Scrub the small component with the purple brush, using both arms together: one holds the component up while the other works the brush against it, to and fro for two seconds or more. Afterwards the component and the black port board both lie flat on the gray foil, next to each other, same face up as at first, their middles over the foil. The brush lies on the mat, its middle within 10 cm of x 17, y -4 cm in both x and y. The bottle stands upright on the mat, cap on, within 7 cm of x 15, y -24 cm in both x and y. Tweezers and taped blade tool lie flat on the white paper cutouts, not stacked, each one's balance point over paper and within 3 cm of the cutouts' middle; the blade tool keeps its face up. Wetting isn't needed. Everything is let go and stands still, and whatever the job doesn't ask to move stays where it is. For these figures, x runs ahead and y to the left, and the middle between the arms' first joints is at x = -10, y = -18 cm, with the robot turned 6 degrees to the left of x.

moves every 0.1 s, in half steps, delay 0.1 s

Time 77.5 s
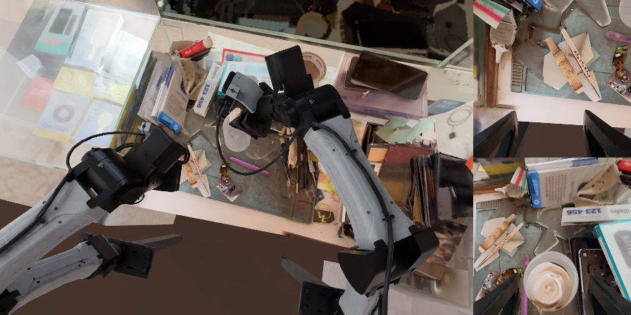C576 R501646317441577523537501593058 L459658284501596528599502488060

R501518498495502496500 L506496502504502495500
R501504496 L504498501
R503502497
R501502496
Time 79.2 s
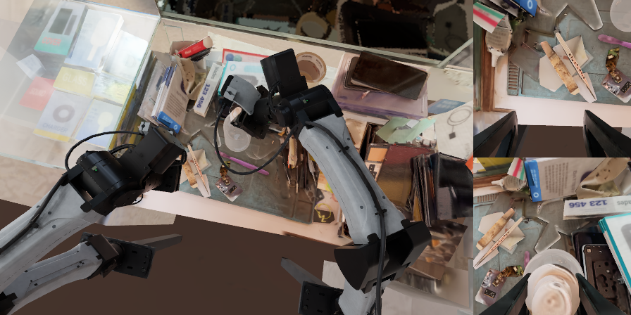C576 R502648316444580520538504592037 L460657284504596529599500486060

R496416505505500504490
R498416501509502507490
R502424492509504507490
R511442474505508505490
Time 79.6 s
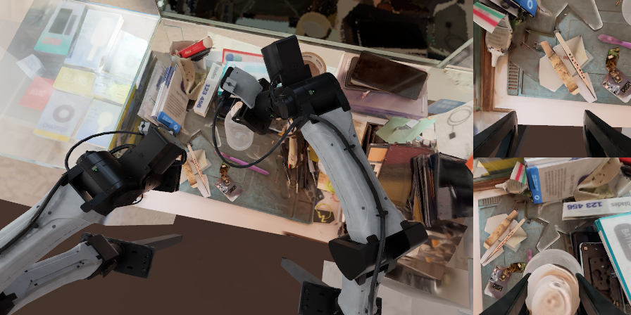C576 R502642316445581520539504592037 L460657284504596529599500487060

R519436462507512506490
R529428448512516508490
R532414447522518510490
R533410447527522514490
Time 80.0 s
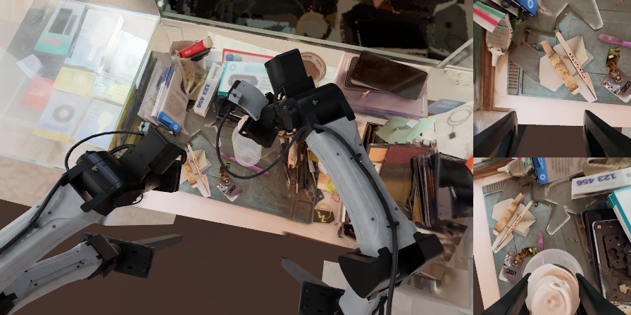C576 R508644306450585516546510588037 L460657284504596529599500487060

R535418448529524514490
R540430445527528514490
R544438440526532511490
R550440431526534511490
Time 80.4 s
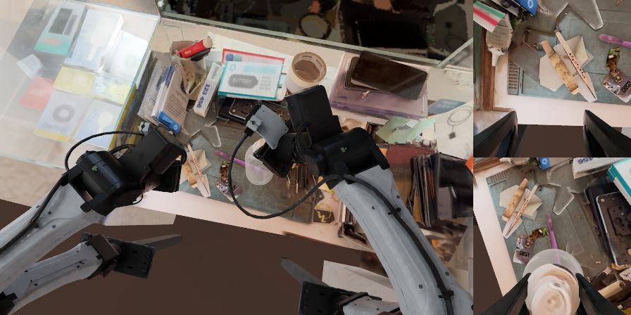C576 R517642291454585525557507582037 L460657284504596529599500487060

R554440426526536511490
R551446437526534511490
R543456450526532511490
R528476475524526511490
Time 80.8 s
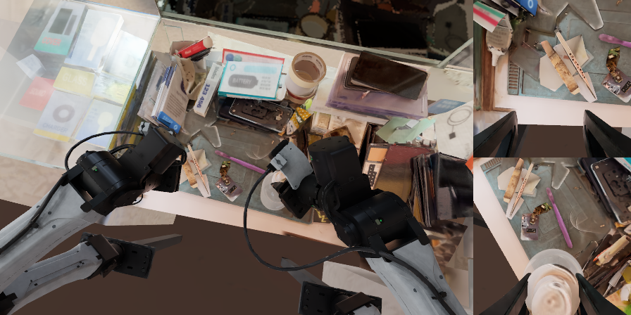C576 R528642274459585534570504572037 L460657284504596529599500487060

R517492490522524510490
R504494514522516510490
R494492528522510510490
R488476536526506511490
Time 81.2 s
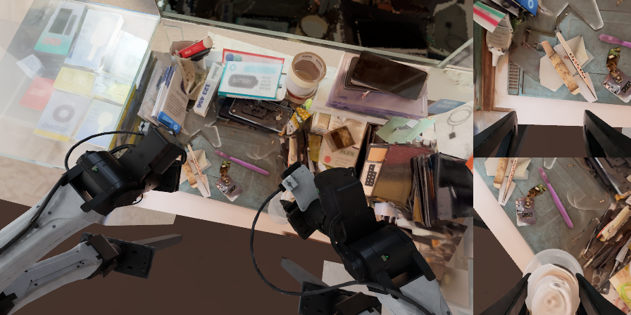C576 R532648268463585537576504565037 L459657284504596529599500487060

R485472537526504511490
R485472537524502511490
R485472537521500508490
R486472536519500507490
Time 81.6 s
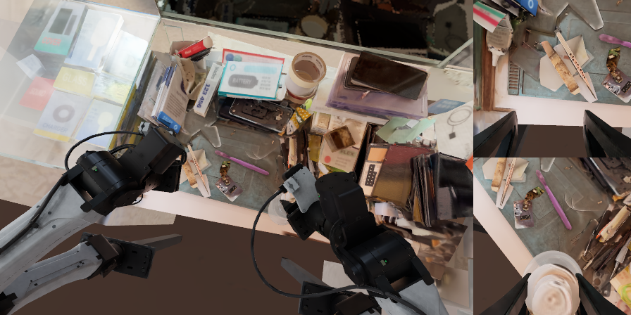C576 R532649269463584540576504564037 L459657284504596529599500487060

R486472534519500507490
R486472534519500507490
R486472534519500507490
R486472534519500507490
R486472534519500507490
R487472532519500507490
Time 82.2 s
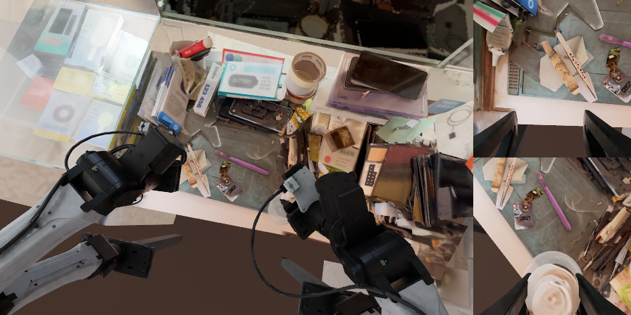C576 R531648270462583542577503564037 L459657284504596529599500487060

R491476525513500506490
R496484505505500504490
R501492496
R502496492
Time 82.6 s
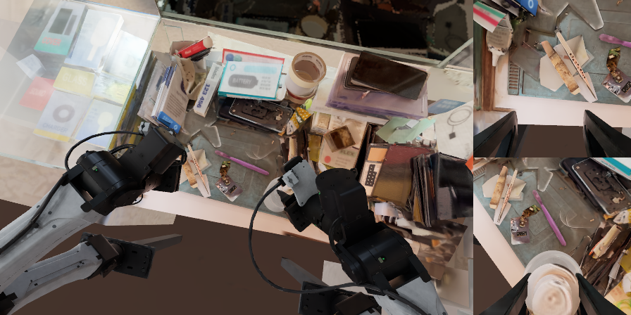C576 R530646274460579547577501564037 L459657284504596529599500487060

R502496492
R502496492
R502496494
R502494494
R501492496
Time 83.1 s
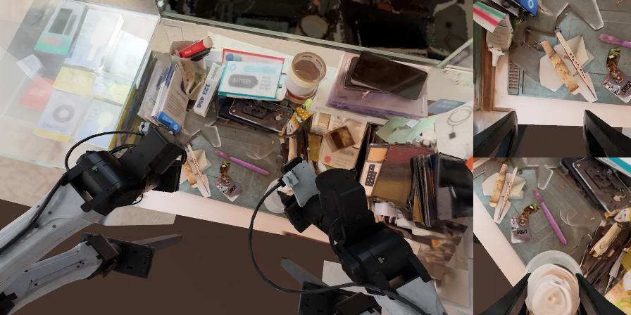C576 R530646273461580546577501564037 L459657284504596529599500487060

R500492500
R499490502
R498492501
R498496499
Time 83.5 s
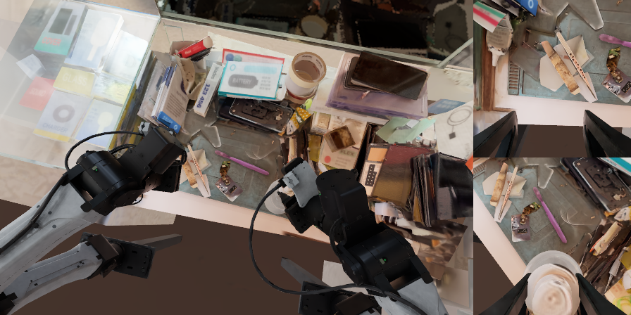C576 R530645273460579546577501564037 L459657284504596529599500487060

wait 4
R498508499
R500516500
R500520500
R500526500
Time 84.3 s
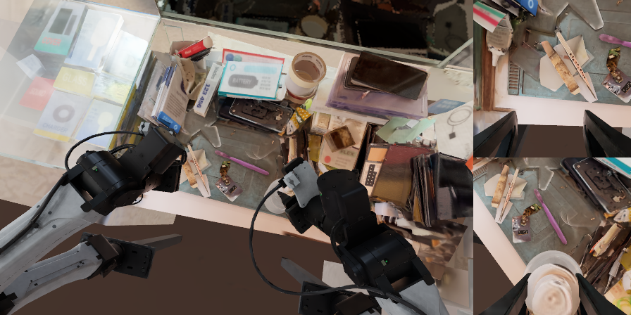C576 R530645273460579546577501564037 L459657284504596529599500487060

R500526500
R500524500
R499518502
R499514502
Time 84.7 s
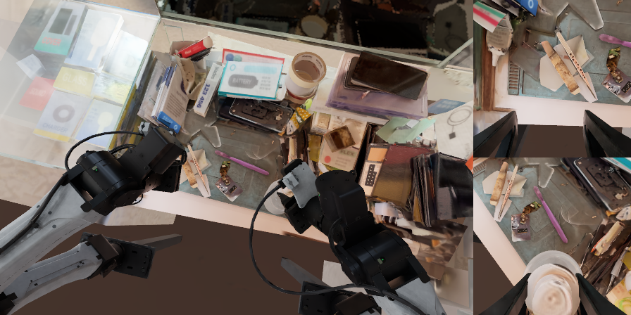C576 R530647273460579546577501564037 L459657284504596529599500487060

R499512502
R500514500
R500514500
R500512500
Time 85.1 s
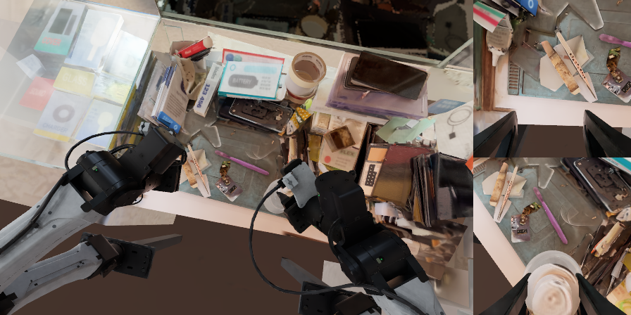C576 R530648273460579546577501564037 L459657284504596529599500487060

R500506500
hold
hold
R500502500500500500519
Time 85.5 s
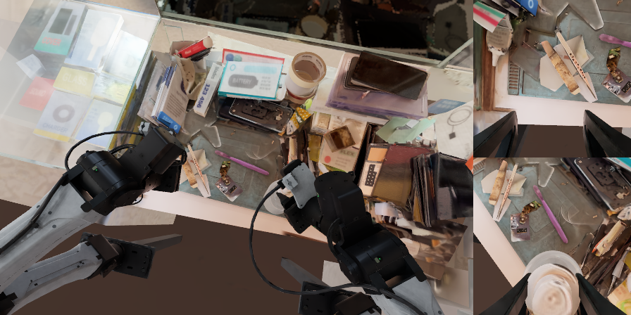C576 R530649273460579546576501564037 L459657284504596529599500487060

R500502500500500500519
R501504498499500498514
R505514491493500496500
R507518490491500493500
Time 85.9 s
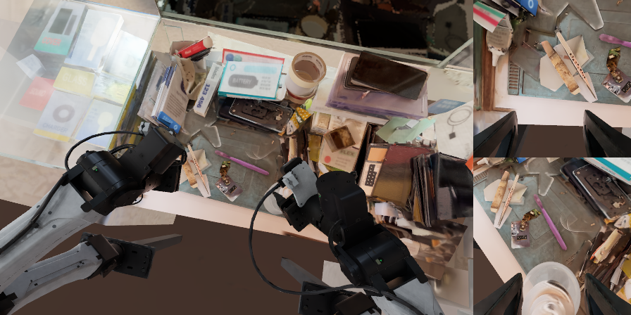C576 R529647274458576549576500565054 L459657284504596529599500487060

R509518490491500493500
R511510484491500493511
R515500483493500496511
R522474475495500496520
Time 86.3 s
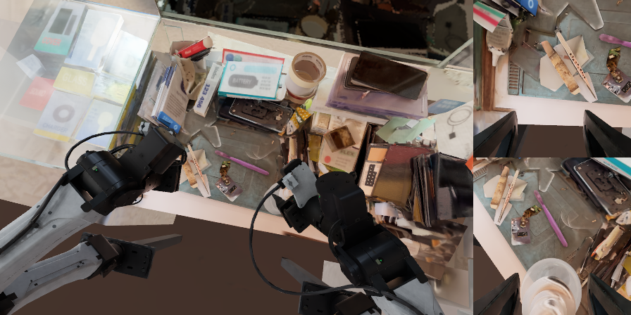C576 R530648273459578547576501565064 L459657284504596529599500487060

R528446468499500498515
R534414460502500501508
R536400454
R534410451
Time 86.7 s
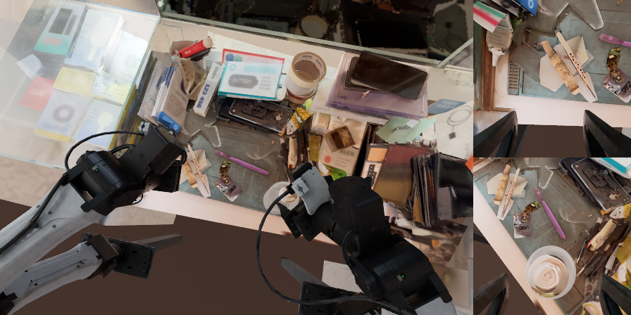C576 R534640269460578548577500564079 L459657284504596529599500487060

R532428453494498498500
R524454459492498498500
R520470466490498497500
R511486474492498498500
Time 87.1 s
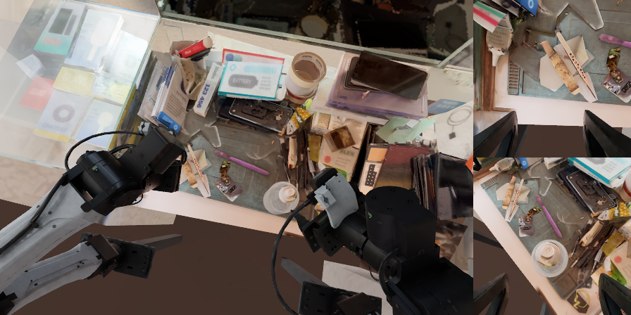C576 R538627264460578548577500564079 L459657284504596529599500487060

R507492483
R503496490
R502494494
R501492496
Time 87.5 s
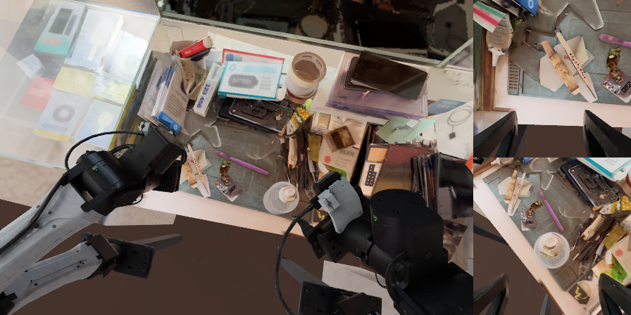C576 R539627262460579546577501564079 L459657284504596529599500487060

R501490498
R500492500
R500496500
hold
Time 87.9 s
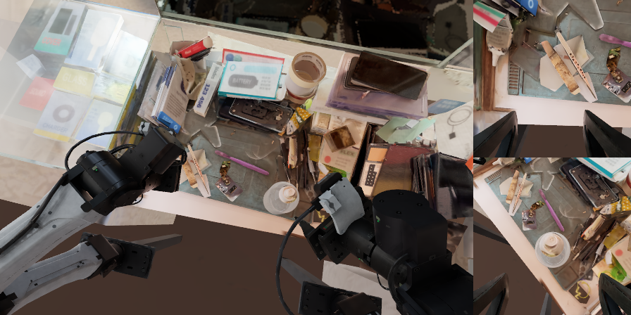C576 R539626262460579546576501564079 L459657284504596529599500487060

hold
hold
hold
hold
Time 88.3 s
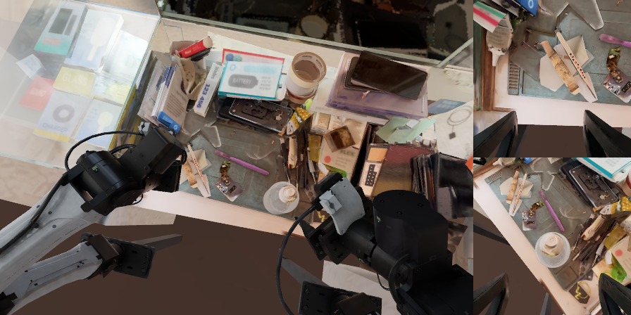C576 R539626262460579546576501565079 L459657284504596529599500487060

hold
hold
hold
hold
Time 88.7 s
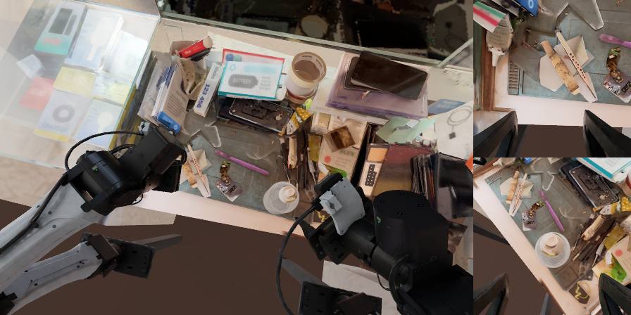C576 R539626262460579546576501565079 L459657284504596529599500487060

hold
hold
hold
hold
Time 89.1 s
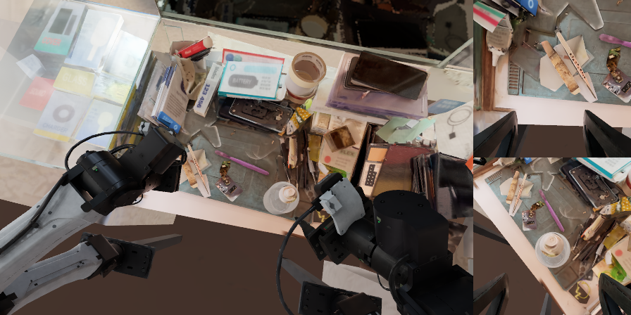C576 R539626262460579546576501564079 L459657284504596529599500487060

done
